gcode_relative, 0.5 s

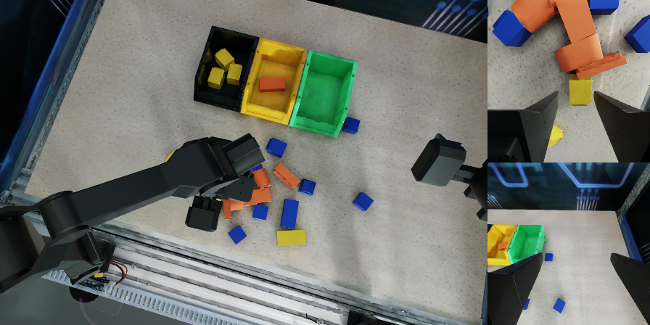R 352 -302 289, 75 3 -66, 2 -100 -2, 86. L 214 86 54, 0 0 -100, -100 -4 0, 45. Camera 150 0 750, 19 5 -98, 26 -97 0

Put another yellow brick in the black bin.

T2 G91 G1 X-2.6 Y1.0 Z-4.7 A0.2 B0.3 C0.3 S45.2
